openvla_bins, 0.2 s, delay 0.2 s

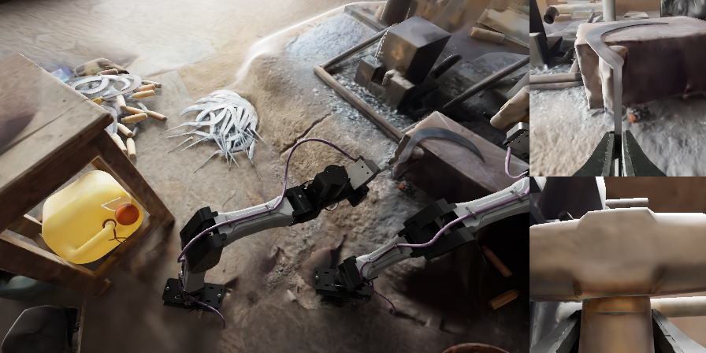R 663 -143 616, 2 -85 53, 4 -53 -85, 40. L 297 0 707, 88 -31 36, 46 75 -47, 4. Camera 939, -1 -54 -84

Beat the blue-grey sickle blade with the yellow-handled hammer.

128 128 128 128 127 128 0 128 128 128 128 128 128 0
